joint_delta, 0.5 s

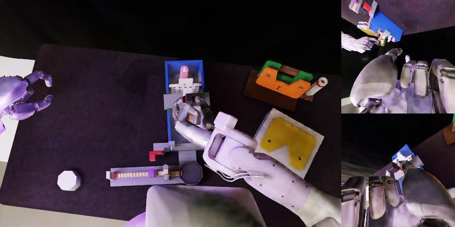R joints 50 -38 29 115 128 -6 32, 472 17 222, 98 13 -17, 14 -99 0, 33, tips -58 -74 197, -52 -113 197, -28 -77 100, -9 -79 93, 10 -87 83. L joints 142 -102 -51 99 -85 7 17, 445 394 285, 34 -51 -79, 94 22 26, 22, tips -48 80 195, -46 109 195, -23 75 103, -3 77 97, 16 85 87. Camera 180 48 1045, 29 2 -96, 8 -100 0

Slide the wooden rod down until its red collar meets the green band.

R520500484485511502488499t500501500i500501500 L500500500500500500500502t500500500i500499500r500500500
